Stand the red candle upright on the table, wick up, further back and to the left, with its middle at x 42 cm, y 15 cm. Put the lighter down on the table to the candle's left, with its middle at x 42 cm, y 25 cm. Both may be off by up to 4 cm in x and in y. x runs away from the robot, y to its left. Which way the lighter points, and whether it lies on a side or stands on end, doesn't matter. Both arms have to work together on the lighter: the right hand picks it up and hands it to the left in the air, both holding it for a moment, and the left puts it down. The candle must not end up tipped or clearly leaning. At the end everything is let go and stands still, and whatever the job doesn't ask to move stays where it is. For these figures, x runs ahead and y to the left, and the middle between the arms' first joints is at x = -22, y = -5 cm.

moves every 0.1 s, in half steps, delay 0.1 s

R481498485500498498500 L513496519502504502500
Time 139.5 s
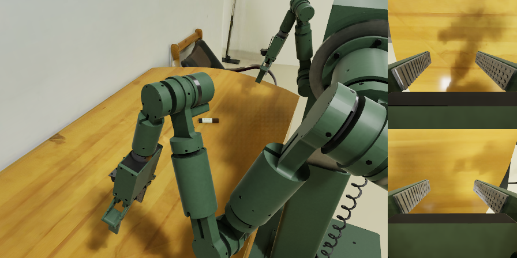C535 R574643548475596513545500589087e617629532 L460639357472595512540501592087e510624330

R462496470500496498500 L524494537502510502500
R439494450498490496495 L539492558506518504495
R423494438496486492495e438474499 L550488575510526507495
R418494435499482490493e436468500 L554488579510532507494
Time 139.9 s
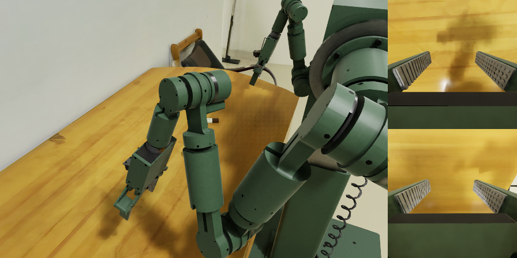C535 R561642538478597510539500592082e608625529 L468637369470593520552498585082e514625336

R419494437499480488500 L554490581510536509500
R420494433497480488500 L554492581512538509500
R418496433497480490500 L554492581512540509500
R418498435497480490495 L557492587514540507495
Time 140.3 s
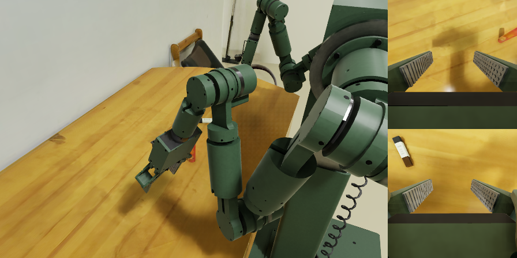C535 R543641523486599505524498597079e594617526 L479635387472589536576498565081e527627351

R420498435499478488495 L557494587514540507495
R422502435499480488494e443446489 L553496583514538507494
R420506435497482490500e445444487 L551498583512536507500
R421512439499482490500 L549504585510532507500
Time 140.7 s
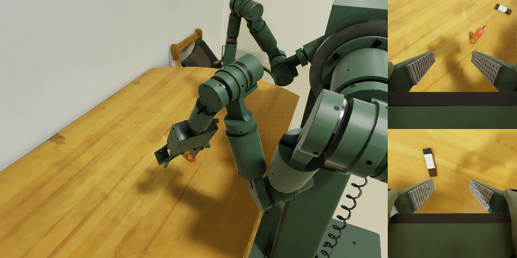C535 R525642509494600501508499600072e581607522 L491633406480583552592498539074e543627363

R423516438499484490500 L549508583510532507500e526520471
R439524450500490494495 L540516572506524504495e518520465
R454532463500494496495 L528524564504516504495
R473532478 L517524545502508502495
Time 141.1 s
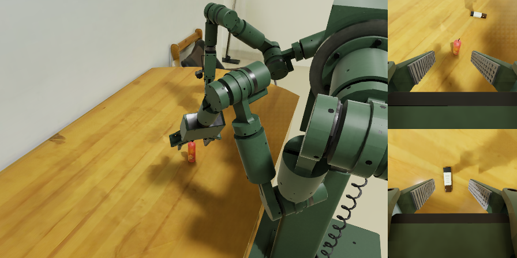C535 R510648497500600500499500600066e574598516 L499636424487579560598500522069e549630359

R490528491 L509524527
R498516496 L501512512e497506486
Le491504489
hold
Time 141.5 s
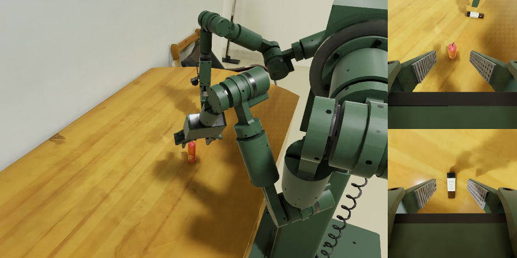C535 R509651496500600500499500600066e573598514 L500639427487579560598500521069e551631357

hold
hold
R498512500500498500495 L498512508500500500495
R498524498500498500495 L497522518500500500495
R500530498500500500491 L495536526500500500491
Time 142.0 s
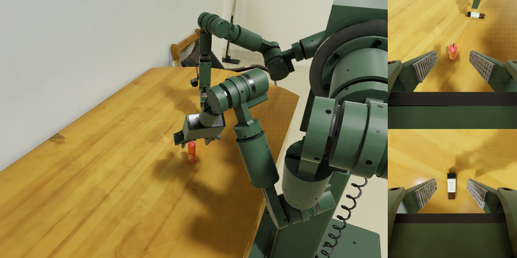C535 R509654496500600500498500600061e574599514 L500641429487579560598500521063e551632355

R498534500500500500491 L492546534500502500491
R500528500500498500491 L494542528498502498491e499508478
R500522500500500500491 L497536524498500498491e497508480
R500520500500500500491e501500514 L495530520500500500491
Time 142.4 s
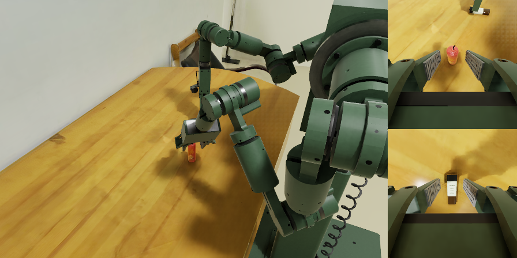C535 R508660495500600500498500600048e575601514 L498650436488579560598500520051e552633352

R502516500500500500493e501498516 L497524516500500500491
R500510502 L497516510500500500494
R500508500 L500512506
R500504500500500500495 L500508504500500500495
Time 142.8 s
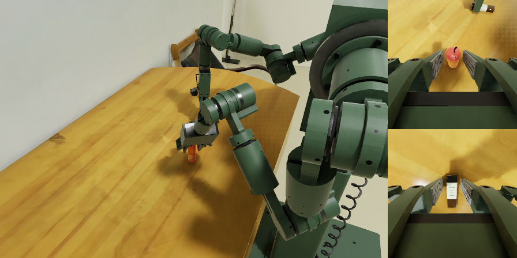C535 R509663495499600500498500600039e576601516 L497654439488579560598500520040e553634351

R500500500500500500495 L500502500500500500491
R500500500500500500491 L500500500500500500491
R500500500500500500491 L500500500500500500491
R500500500500500500491 L500500500500500500491
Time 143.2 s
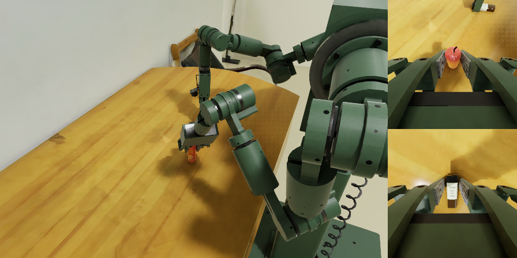C535 R509663495500600500498500600027e576601516 L497654439488579560598500520029e553634350

R500500500500500500491 L500500500500500500491
R500500500500500500491 L500500500500500500491
R500500500500500500495 L500500500500500500495
R500500500500500500495 L500500500500500500495
